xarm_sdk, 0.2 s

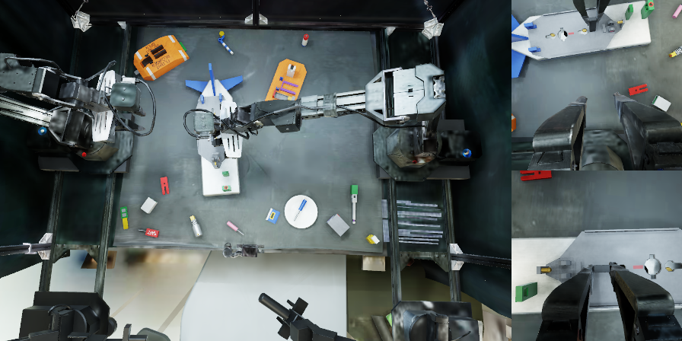R -5 109 101, -6 59 -80, 99 12 1, 15. L -7 265 255, 0 -48 -88, -100 0 0, 27. Camera -248 -16 963, 18 0 -98, 3 -100 0
right.set_servo_cartesian([-4.5, 108.7, 101.1, 179.2, -36.5, 97.2])
right.set_gripper_position(195)
left.set_servo_cartesian([-6.6, 264.6, 255.4, -179.9, -28.4, -89.9])
left.set_gripper_position(360)

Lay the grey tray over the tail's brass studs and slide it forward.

right.set_servo_cartesian([-3.4, 101.4, 103.7, 179.9, -36.8, 96.6])
right.set_gripper_position(0)
left.set_servo_cartesian([-6.6, 264.6, 255.5, -179.9, -28.4, -90.0])
left.set_gripper_position(365)
